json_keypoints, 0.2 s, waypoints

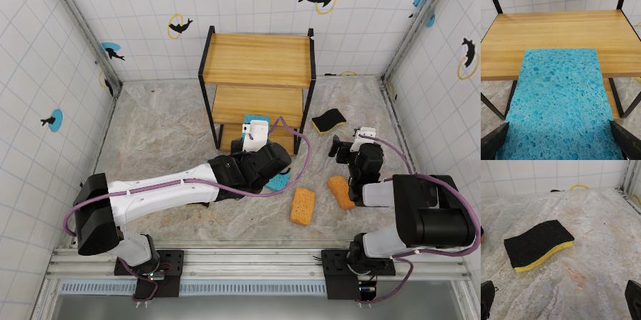R 372 -330 99, 94 -10 -32, -12 -99 -4, 96. L 281 -12 232, 89 -8 -46, -10 -99 -2, 68. Camera -121 2 845, 49 4 -87, 0 -100 -4
{"right": {"points": [259.3, -318.1, 137.2, 379.2, -272.7, 100.9, 365.4, -387.6, 96.4]}, "left": {"points": [174.7, -2.4, 286.9, 276.8, -55.5, 231.1, 285.5, 32.1, 233.3]}}

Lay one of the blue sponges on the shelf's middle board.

{"right": {"points": [259.4, -318.1, 137.3, 379.3, -272.7, 101.1, 365.5, -387.6, 96.6]}, "left": {"points": [175.7, -2.7, 287.5, 280.1, -36.9, 233.7, 285.0, 9.9, 234.2]}}
